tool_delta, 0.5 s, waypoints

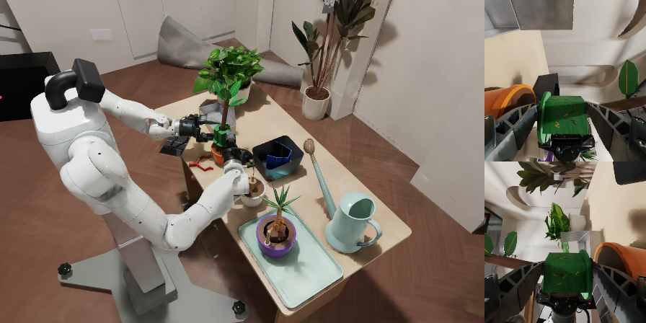R -55 936 974, -11 2 99, -1 100 -2, 68. L -102 936 1028, 100 1 -3, 1 -100 -1, 68. Camera 1082, 0 74 67, 100 0 0

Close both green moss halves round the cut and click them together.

R491501506500495500489 L490500503500495500489
